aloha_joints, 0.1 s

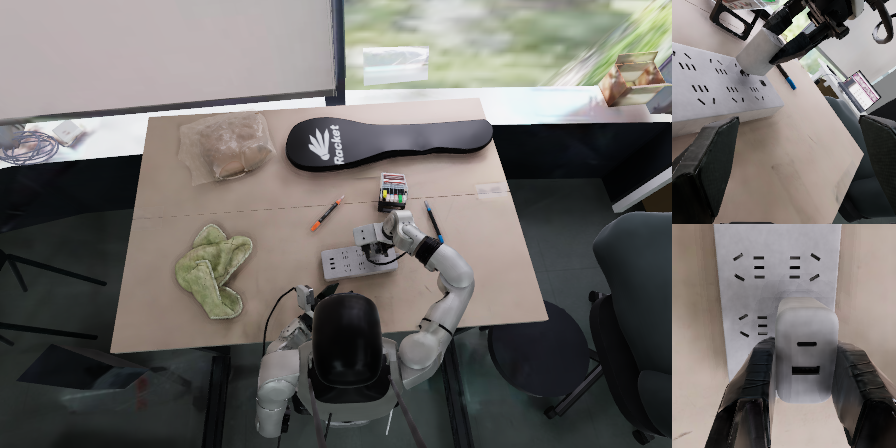R joints -92 -52 76 10 23 34 70, 320 -98 77, -2 24 -97, 99 12 1, 29. L joints 19 12 -9 -45 -50 37 -15, 196 6 97, 66 -75 -5, -49 -48 73, 69. Camera -29 13 1066, 39 0 -92, -4 -100 -2
[0.323, 0.218, -0.155, -0.788, -0.881, 0.644, -0.268, 0.84, -1.598, -0.915, 1.333, 0.176, 0.394, 0.594, 1.225, 0.35]

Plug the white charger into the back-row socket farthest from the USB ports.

[0.323, 0.218, -0.155, -0.788, -0.881, 0.644, -0.268, 0.84, -1.580, -0.907, 1.336, 0.179, 0.392, 0.586, 1.203, 0.00]
